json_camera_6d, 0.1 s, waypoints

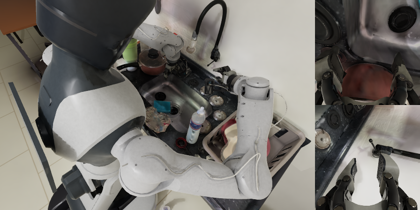R 297 -159 811, -28 -45 85, -12 -86 -50, 38. L 84 -202 1073, 0 44 90, -66 68 -33, 87. Camera 777, 1 -59 -81
{"right": {"position": [0.297, -0.159, 0.811], "rotation": [-0.952, 0.241, -0.190, -0.118, -0.859, -0.499], "gripper": 0.038}, "left": {"position": [0.084, -0.202, 1.073], "rotation": [0.751, 0.593, -0.292, -0.661, 0.675, -0.327], "gripper": 0.087}}

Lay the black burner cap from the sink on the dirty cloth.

{"right": {"position": [0.296, -0.159, 0.812], "rotation": [-0.952, 0.241, -0.190, -0.118, -0.859, -0.499], "gripper": 0.038}, "left": {"position": [0.062, -0.170, 1.070], "rotation": [0.693, 0.635, -0.341, -0.721, 0.614, -0.322], "gripper": 0.087}}
